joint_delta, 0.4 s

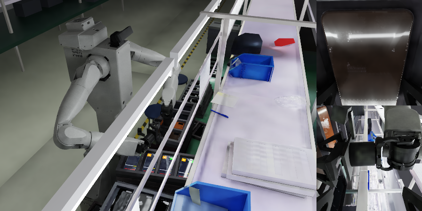R joints -28 -72 67 109 50 32 -34, 426 -141 477, 19 98 0, 0 0 100, 89. L joints 62 30 -93 -104 -33 -12 79, 445 -24 349, 3 0 -100, -2 100 0, 84. Camera 921 -1433 1603, -30 77 -56, 93 36 0

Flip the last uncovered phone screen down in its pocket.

R500500500500500500500501 L511504509483517504520499
